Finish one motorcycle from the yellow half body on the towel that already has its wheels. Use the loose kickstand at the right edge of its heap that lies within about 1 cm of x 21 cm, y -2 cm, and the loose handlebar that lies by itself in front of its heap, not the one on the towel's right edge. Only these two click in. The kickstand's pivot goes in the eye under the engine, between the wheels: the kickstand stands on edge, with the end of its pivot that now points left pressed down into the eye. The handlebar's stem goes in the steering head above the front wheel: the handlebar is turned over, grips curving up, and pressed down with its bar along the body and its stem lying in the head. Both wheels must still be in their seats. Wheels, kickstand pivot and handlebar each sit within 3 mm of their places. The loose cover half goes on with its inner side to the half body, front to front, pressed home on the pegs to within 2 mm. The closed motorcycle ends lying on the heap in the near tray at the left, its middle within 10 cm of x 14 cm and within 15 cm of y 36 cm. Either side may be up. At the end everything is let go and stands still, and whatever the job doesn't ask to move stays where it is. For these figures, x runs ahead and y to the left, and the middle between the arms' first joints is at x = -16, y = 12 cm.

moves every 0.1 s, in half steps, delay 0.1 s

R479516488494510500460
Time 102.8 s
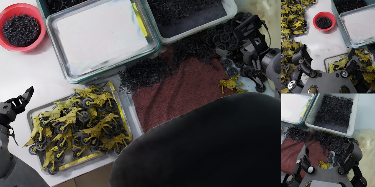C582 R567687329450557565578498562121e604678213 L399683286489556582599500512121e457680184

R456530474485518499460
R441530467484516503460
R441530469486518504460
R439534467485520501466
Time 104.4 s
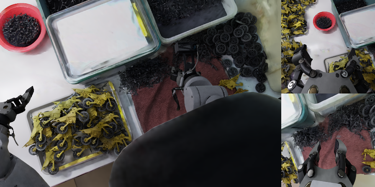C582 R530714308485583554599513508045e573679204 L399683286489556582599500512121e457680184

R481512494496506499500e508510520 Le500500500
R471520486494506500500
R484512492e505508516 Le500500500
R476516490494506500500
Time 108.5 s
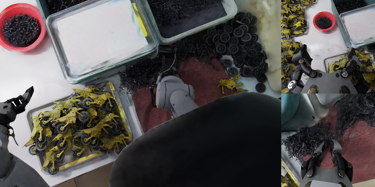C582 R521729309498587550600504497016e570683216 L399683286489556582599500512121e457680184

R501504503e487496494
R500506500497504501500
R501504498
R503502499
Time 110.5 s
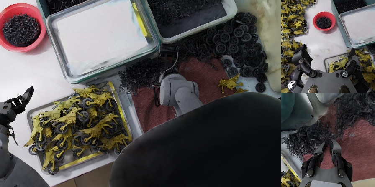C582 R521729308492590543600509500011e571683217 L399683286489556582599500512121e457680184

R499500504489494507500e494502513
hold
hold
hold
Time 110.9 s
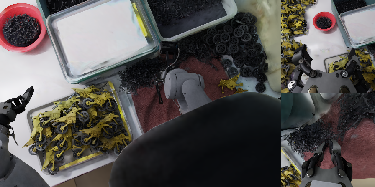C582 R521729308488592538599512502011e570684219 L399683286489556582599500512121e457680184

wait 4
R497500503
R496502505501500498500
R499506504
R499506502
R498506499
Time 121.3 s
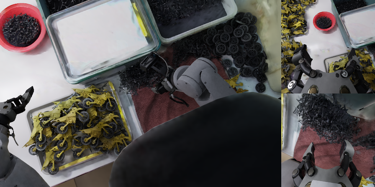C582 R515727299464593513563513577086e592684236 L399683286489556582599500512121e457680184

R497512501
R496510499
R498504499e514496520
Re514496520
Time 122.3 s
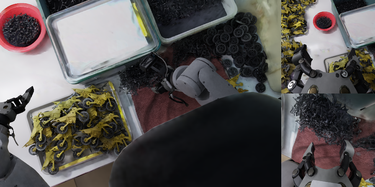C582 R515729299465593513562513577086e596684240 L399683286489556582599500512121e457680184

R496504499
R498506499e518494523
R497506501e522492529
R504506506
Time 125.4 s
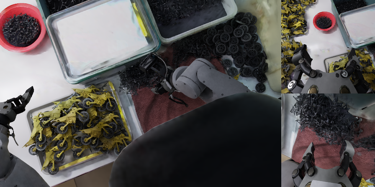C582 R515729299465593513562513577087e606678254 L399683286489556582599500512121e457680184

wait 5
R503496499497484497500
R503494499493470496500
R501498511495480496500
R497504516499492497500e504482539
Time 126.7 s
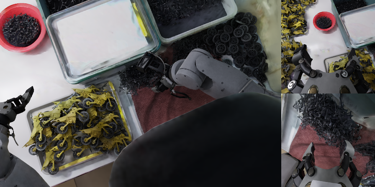C582 R514729300465594505550514585087e607674262 L399683286489556582599500512121e457680184

R503510499e511486518
R503510499e513484523
R505506504
R502504501
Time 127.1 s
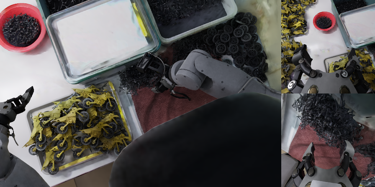C582 R514729300465594505550514585087e608672264 L399683286489556582599500512121e457680184

R499504497
R499502496e506488515
R497502495e508486520
hold
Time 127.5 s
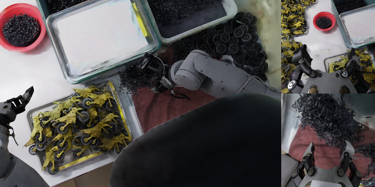C582 R514730299465594505551514585087e608672266 L399683286489556582599500512121e457680184

R499500496
R499500496
R499500496
Re503492510
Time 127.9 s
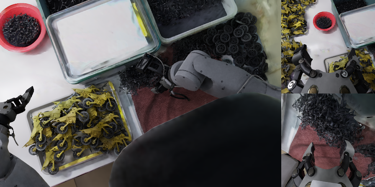C582 R514730299465594505551514585087e609670267 L399683286489556582599500512121e457680184

Re503492510
hold
hold
hold
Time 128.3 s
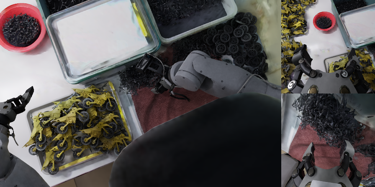C582 R514730299466594505551514585087e609670268 L399683286489556582599500512121e457680184

R498500499500502500500
R496500501499504502500
R496500501499506502500
R496500501499506502500
R496500499502506501500e503492510
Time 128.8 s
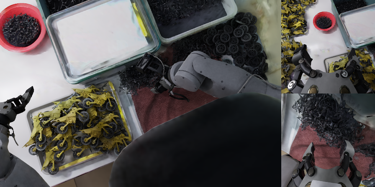C582 R513730299465594506553515583087e609670268 L399683286489556582599500512121e457680184

R494500498e504492512
R497500497500504500500
R494500498
R496500499
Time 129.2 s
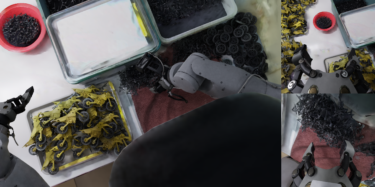C582 R513730299465593508556514582087e609669269 L399683286489556582599500512121e457680184

R497500497
R497500497
R497500497
R497500497
R497500497
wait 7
R498498499
R498496499
R498496499
R498494499
R503484497
R506474496e515484511
R511478504504514501460e519484506
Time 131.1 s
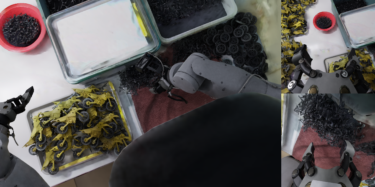C582 R513727298465593507556515581087e610669269 L399683286489556582599500512121e457680184

R516486514506524500460
R519494513506530500464
R520498517506534500483
R517500518506536500493
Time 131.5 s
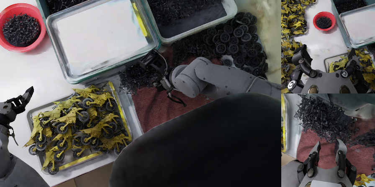C582 R515726300467593518572513568041e612668268 L399683286489556582599500512121e457680184

R515500518506536500500
R514498515506536500500
R514498515506536500500
R513498517506534500500
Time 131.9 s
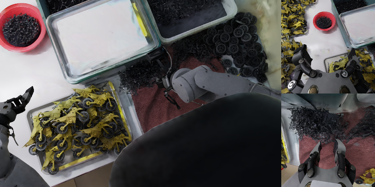C582 R518726303473592529587510548040e611671264 L399683286489556582599500512121e457680184

R514498515506534500500e481528462
R509498510504520499500e483528458
R506502502501520503500
R509500511504524501500
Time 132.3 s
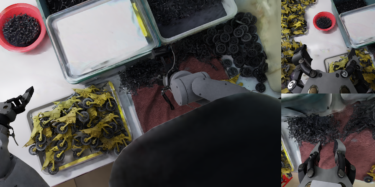C582 R520725306479590537594509532040e607676257 L399683286489556582599500512121e457680184

R509500510502524501500
R508502507502524501500e459534433
R510502508502526501500e455530432
R509506503502526501500
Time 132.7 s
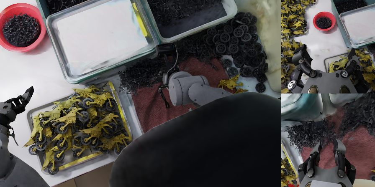C582 R521725308485589543598508516040e601681248 L399683286489556582599500512121e457680184

R508504503500516500500
R504504501
R506500506
R508500507
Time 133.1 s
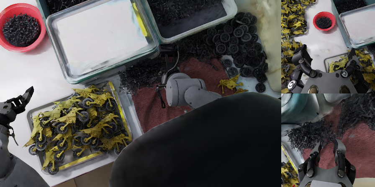C582 R521726307488589543599509510040e597683243 L399683286489556582599500512121e457680184

R508500507
R506500506
R505500504
R505500504
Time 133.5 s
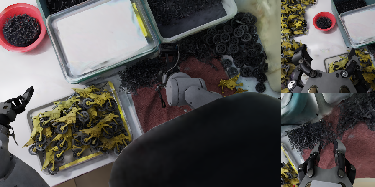C582 R522725308488589544599509510040e597683243 L399683286489556582599500512121e457680184

R503500503
Re497502490
Re497502490
R499502497
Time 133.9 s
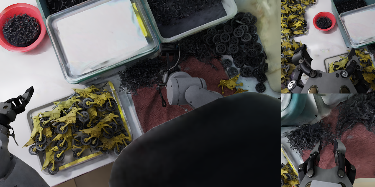C582 R522725308488589544599508509040e597683243 L399683286489556582599500512121e457680184

hold
hold
hold
R515494492500498500500
R530488485
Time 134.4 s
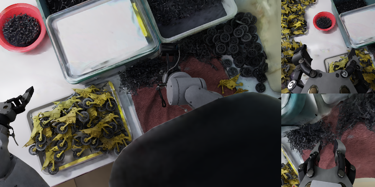C582 R523725308488589544599508510040e599683241 L399683286489556582599500512121e457680184

R549490493497484501500e534492457
R557498507493472502500e543488460
R564504516492472504500
R563502519495472503500
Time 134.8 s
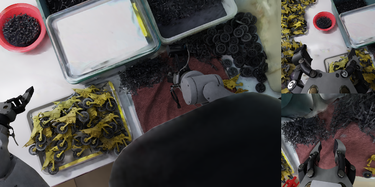C582 R532725307479591537596512526040e605681236 L399683286489556582599500512121e457680184

R544500515498484499500
R537502515499486497500
R532504511496480501500e544476521
R540506514496484499500e549470525
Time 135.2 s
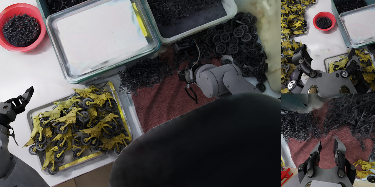C582 R538725309474591531592514538040e613677237 L399683286489556582599500512121e457680184

R530504512499490497500
R521510507
R516514503
R515516501498498499500
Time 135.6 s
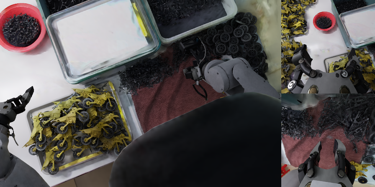C582 R543727311472592529589514543040e619674240 L399683286489556582599500512121e457680184

R510510501e518486510
R509508503e519486513
R508510501
R507512498
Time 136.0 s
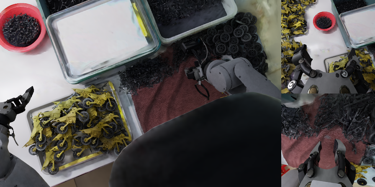C582 R545729311472592528589514543040e621672240 L399683286489556582599500512121e457680184

R507512498
R504508499
R504502501
hold
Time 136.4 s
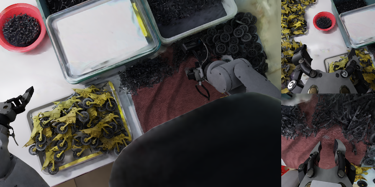C582 R545730311472592528589514544040e621672240 L399683286489556582599500512121e457680184

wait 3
R500504500
R500508500
R501508498
R499508497
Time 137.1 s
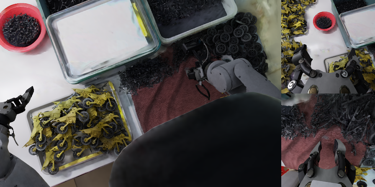C582 R546731311472592528589514544040e621672240 L399683286489556582599500512121e457680184

R499506497
R499506497
R499506497
R501508498
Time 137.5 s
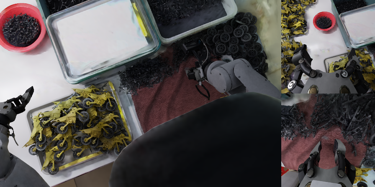C582 R546731311472592528589514544040e621672240 L399683286489556582599500512121e457680184

R501508496
R501508496
R501508496
R501508496
R501508496
R502508494
R502508494
R502508494
R502508494
R502508494
R502508494
R502508494
R502508494
R502500494
R502492494
R508488494506500494500
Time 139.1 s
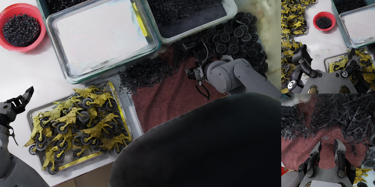C582 R546731311472592528589514544040e621672240 L399683286489556582599500512121e457680184

R513486498517502489500
R518494491522502484500
R518498489522502484500
R511500487512500489500
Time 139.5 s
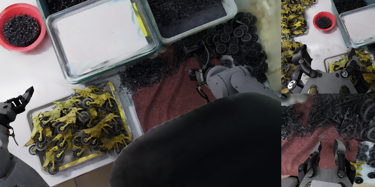C582 R550729311482589542591498542040e624670238 L399683286489556582599500512121e457680184

R508500490511500491500
R510500495514502490500
R508502490511500493500
R502506494
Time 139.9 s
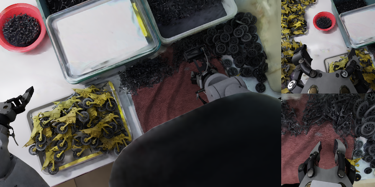C582 R552730310488586549591489541040e625669236 L399683286489556582599500512121e457680184

R499508496
R499508497
R499506497
R498506499
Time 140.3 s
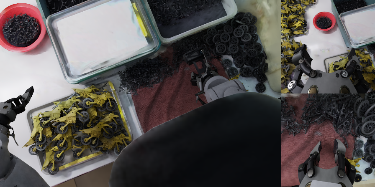C582 R552731310488586550590489541040e625669235 L399683286489556582599500512121e457680184

R499506497
R499506497
R499506497
R499506497
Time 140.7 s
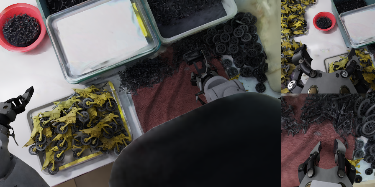C582 R552731310488586550590488541040e625669235 L399683286489556582599500512121e457680184

R497506497
R497504497
R499504497
R499504496
R499504496
R499504496
R499504496
R499504496
R499504496
R499504496
R499504496
R499504496
R501504496
R501504496
R499488496
R500472494
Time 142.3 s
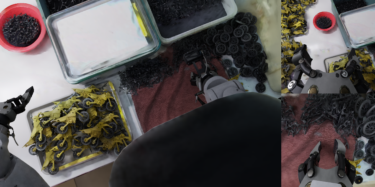C582 R552732310488586549590489541040e624670235 L399683286489556582599500512121e457680184

R482462502506508502540
R468460514513516506540
R447468512515518511540
R449474512514518509529e434544469
